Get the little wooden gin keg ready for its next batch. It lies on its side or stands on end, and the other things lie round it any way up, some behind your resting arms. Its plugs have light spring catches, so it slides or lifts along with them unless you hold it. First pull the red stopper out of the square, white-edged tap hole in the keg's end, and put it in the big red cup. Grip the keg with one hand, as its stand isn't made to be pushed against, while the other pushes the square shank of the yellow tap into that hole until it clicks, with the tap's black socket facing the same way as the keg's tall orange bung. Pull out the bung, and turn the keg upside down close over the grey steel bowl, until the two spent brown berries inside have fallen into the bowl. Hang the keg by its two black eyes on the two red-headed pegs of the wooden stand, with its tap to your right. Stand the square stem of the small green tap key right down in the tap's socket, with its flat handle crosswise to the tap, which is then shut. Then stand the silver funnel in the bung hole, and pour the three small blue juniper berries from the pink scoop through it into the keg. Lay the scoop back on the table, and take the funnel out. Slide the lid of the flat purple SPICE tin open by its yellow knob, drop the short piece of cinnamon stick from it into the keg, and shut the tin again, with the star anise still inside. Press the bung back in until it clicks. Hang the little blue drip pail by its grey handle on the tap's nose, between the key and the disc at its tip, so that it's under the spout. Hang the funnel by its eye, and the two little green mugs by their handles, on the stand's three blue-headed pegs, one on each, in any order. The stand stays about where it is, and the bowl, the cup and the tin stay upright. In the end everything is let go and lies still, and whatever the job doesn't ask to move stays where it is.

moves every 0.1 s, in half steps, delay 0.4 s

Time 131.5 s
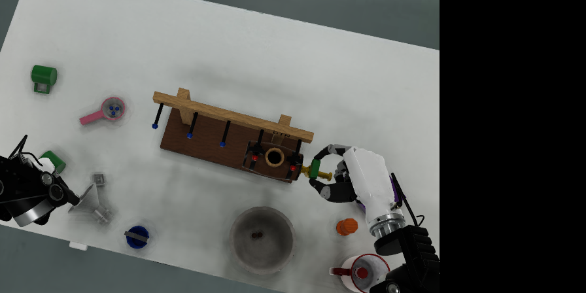C575 R541717296410536525524494597033e598655210 L433727287546586479433549556024e406615275

L506506500
hold
hold
hold
L501500502501500502478
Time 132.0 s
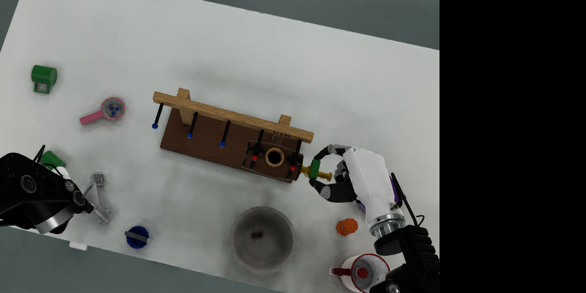C575 R541717296410536525524494597033e598655210 L437734285546586478434550556024e414621280

L501500502500500500478
hold
hold
hold
hold
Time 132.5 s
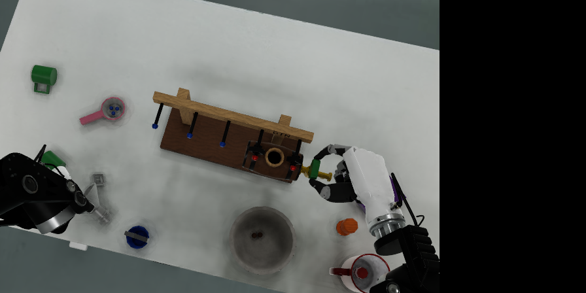C575 R541717296410536525524494597033e598655210 L437734285545586478434549556001e414620280

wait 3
R500500500500500500523 L500476500
R500500500500500500523 L500452500
R500500500500500500515 L503450503505508496500
R497492503503498501505 L508456506508516493500e510446478
R514484498 L514464504510530486500e507450477
R535478493e513488468 L528464510516544478500
